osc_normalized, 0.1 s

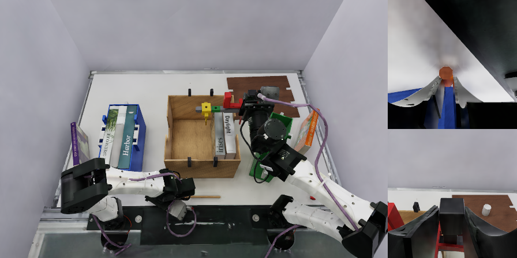R 310 -174 360, 99 1 13, 1 -100 1, 26. L 93 175 17, 13 23 -97, -87 49 0, 14. Camera -162 15 944, 51 -1 -86, -1 -100 0

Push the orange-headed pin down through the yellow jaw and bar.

[0.000, 0.000, 0.000, 0.000, 0.000, 0.000, 1.00, 0.001, -0.005, 0.075, -0.006, -0.001, 0.001, 1.00]
